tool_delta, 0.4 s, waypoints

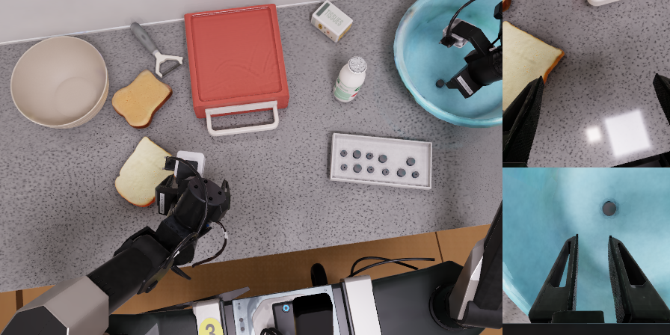R 409 892 381, -18 97 18, 74 1 67, 23. L -96 843 159, 7 77 64, 99 0 -11, 94. Camera 987, 0 98 22, 100 0 0

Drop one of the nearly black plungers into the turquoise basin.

R488449452498501505499 L500500500500500500501
